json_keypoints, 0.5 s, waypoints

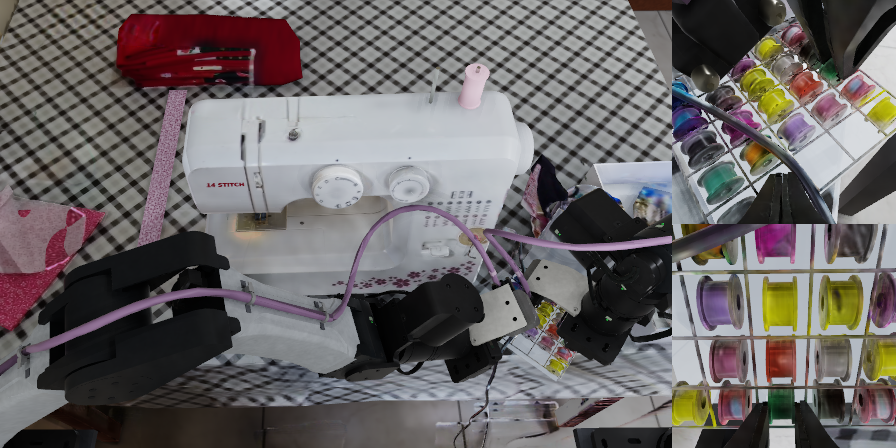R 147 -310 30, -1 -1 -100, 78 -63 0, 11. L 159 -217 28, 23 -83 -51, -97 -26 -1, 0. Camera -86 4 712, 51 -1 -86, 0 -100 1
{"right": {"points": [148.1, -309.2, 149.6, 135.1, -300.6, 29.6, 159.1, -320.0, 29.6]}, "left": {"points": [132.0, -117.6, 90.0, 149.3, -219.5, 28.3, 168.7, -214.3, 28.4]}}

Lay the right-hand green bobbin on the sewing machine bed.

{"right": {"points": [148.5, -308.5, 184.2, 137.4, -301.8, 64.3, 156.0, -316.8, 64.1]}, "left": {"points": [131.8, -117.4, 88.9, 148.8, -217.7, 24.5, 168.1, -212.5, 24.7]}}
